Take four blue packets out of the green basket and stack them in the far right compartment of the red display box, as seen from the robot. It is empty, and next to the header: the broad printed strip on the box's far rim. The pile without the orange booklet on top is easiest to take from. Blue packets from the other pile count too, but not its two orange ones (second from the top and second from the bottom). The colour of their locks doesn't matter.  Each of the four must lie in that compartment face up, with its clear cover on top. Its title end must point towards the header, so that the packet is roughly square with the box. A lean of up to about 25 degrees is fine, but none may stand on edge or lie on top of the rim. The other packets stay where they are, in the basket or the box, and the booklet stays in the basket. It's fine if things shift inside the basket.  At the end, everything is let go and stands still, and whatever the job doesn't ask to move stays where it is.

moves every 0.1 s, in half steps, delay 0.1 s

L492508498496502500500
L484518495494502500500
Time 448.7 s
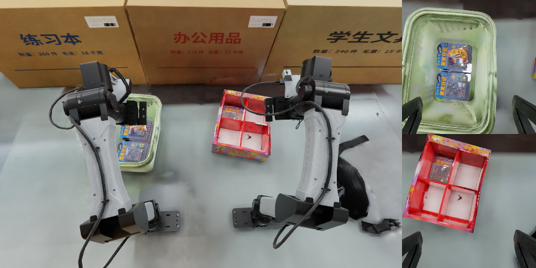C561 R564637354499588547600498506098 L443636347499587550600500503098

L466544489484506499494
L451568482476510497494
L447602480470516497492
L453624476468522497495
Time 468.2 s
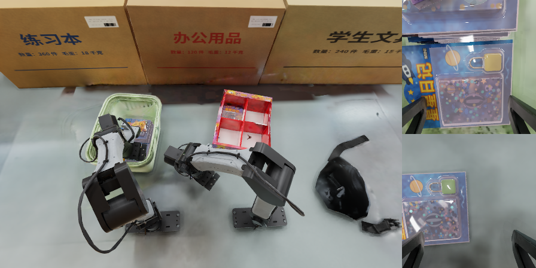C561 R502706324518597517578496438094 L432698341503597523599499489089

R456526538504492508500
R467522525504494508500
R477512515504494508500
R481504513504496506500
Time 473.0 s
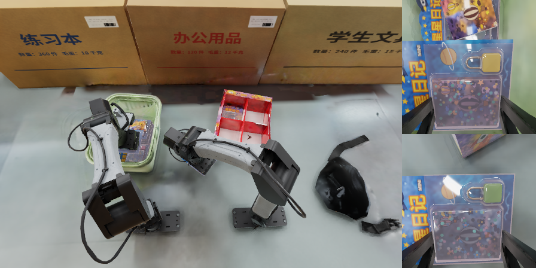C561 R501691333512597520579503439069 L431676344500596529600502494070

R604374539492522504500 L515344481514502493500
R615406563491534512500 L547370474512510491500
R611430577493542518500 L576394465508516490500
R606454591497548524500 L620440449501526488500
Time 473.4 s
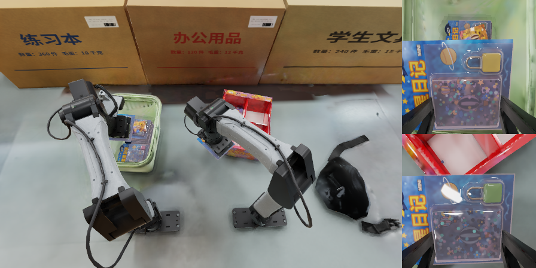C561 R517674343511598515566504425069 L431653344498593538600504494070

R598464602501550528500 L651464443497534488500
R589482610505552530500 L657480439496532490500
R583494614507552532500 L647492438494528492500
R575506613513552531500 L625500443492520494500
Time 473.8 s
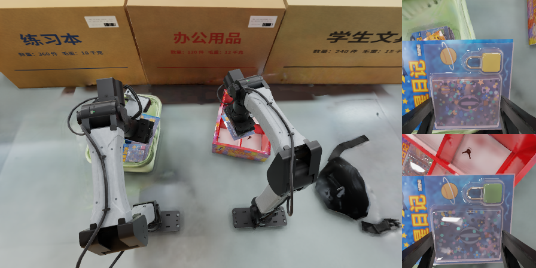C561 R537670360504599511536509407069 L455647338510592539596501472070

R571510619519552529500 L610502453492516496500
R563516617523552527500 L604502457494512498500
R561518615525552525500 L602500458494512500500
R552514602525546521500 L604498461496512500500
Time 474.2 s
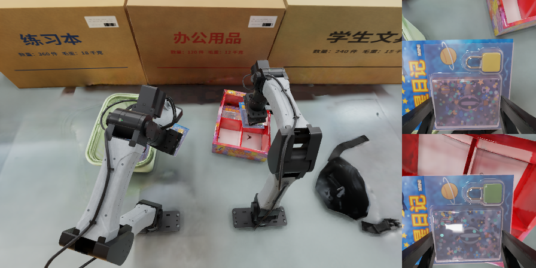C561 R551676375496599513506514401069 L477647330519592533589498454070

R542508594525540517500 L606498465498510500500
R527496575524528511500 L609516469498510502500
R517488561522520509500 L613530475500512500500
R508482544518512505500 L587562490500506502500
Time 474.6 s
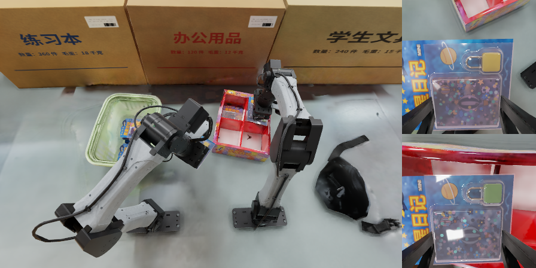C561 R559682385493598519485518403069 L496650321522594526581498441070

R502480534516506505500 L562596499498500504500
R501480528514504503500 L532616511498494506500
R501480524512504503500 L521616517500494504500
R501480522510502500500 L519614519502496500500
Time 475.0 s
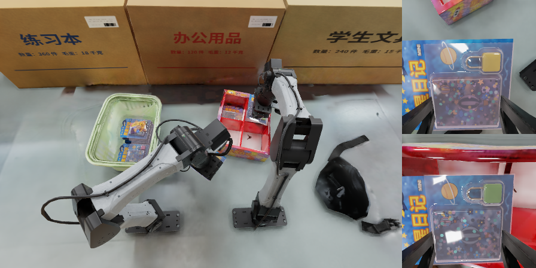C561 R559682387492597522482520404069 L504668318517596520579499438070

R501482520510502500500 L519612521502498500500
R501484518510502500500 L521614521502498500500
R502490510 L521612521502498500500
R502492506 L521600521502498498500
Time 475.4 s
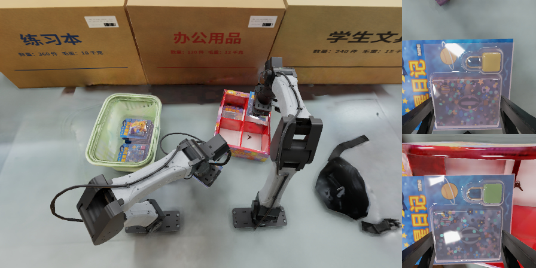C561 R559680389492596525481523405069 L504689318512598516579500439070

R502494502 L521586521504498498500
R500494500 L523556521506500496500
R500494500 L521536519506500494500
R500496500 L515514517506500494500
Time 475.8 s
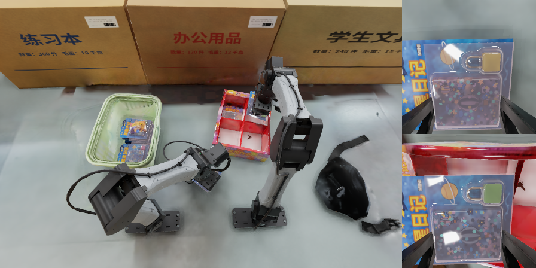C561 R559680390492596526480524405069 L505704318510598515579501439070

R500496500 L509504512
R500496500 L506500508
R500496500 L502500506
R500496498
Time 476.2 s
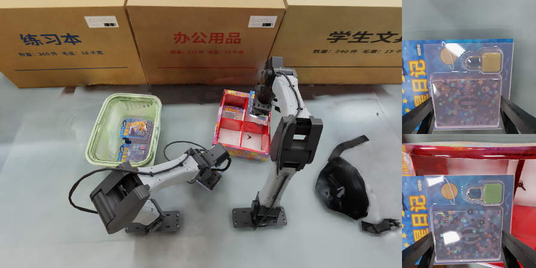C561 R559680390492596526480524405069 L506705320513598517579500439070

R500496498
R500496498
R500496500
R500496498
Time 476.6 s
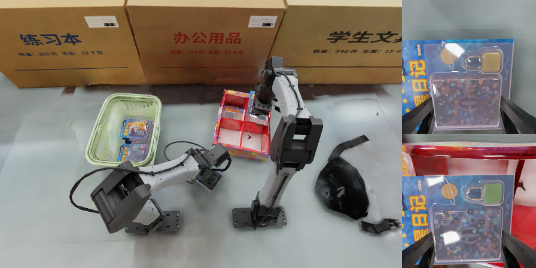C561 R559680390492596526480524405069 L506705320512598517579500439070

hold
hold
hold
hold
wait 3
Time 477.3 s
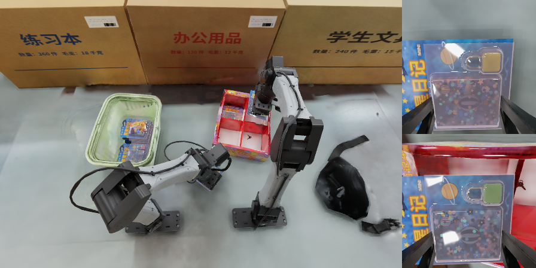C561 R559679390492596527480525405069 L506705320512598517579501439070

hold
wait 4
R502512500494500500500 L500508498
R504524500490498500500 L500518498
R506538498486498501500 L498528496502500500500
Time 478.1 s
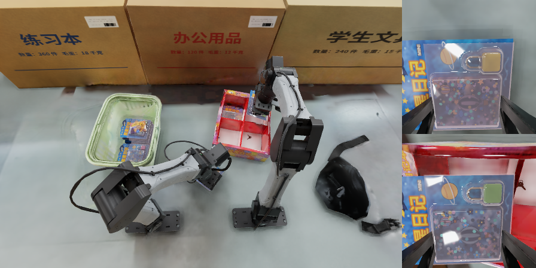C561 R559679390492596527480525405069 L506705320512598517579501439070

R508552498484498501500 L496538496
R510564498480498501500 L496538494
R508570496480498501500 L498534496502500498500
R506570496480498501500 L502520498
